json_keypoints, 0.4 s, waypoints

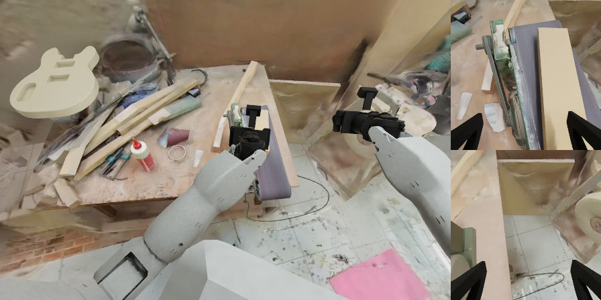R 737 -103 390, 71 25 -65, 33 -94 -1, 78. L 574 183 353, 72 22 -66, 29 -96 -1, 79. Base. Head 24 58. Camera 128 78 968, 49 21 -85, 40 -92 0
{"right": {"points": [651.5, -133.0, 468.3, 721.0, -56.4, 390.1, 753.1, -149.2, 389.5]}, "left": {"points": [488.3, 156.4, 431.9, 588.7, 136.2, 352.3, 559.8, 230.5, 353.1]}, "base": [0.0, 0.0, 0.000], "head": [0.422, 1.008]}

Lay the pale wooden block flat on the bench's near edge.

{"right": {"points": [649.1, -137.0, 463.9, 716.6, -58.9, 385.0, 750.2, -152.7, 383.8]}, "left": {"points": [503.4, 136.1, 432.0, 605.6, 118.4, 353.4, 573.3, 213.6, 354.3]}, "base": [0.0, 0.0, -0.002]}
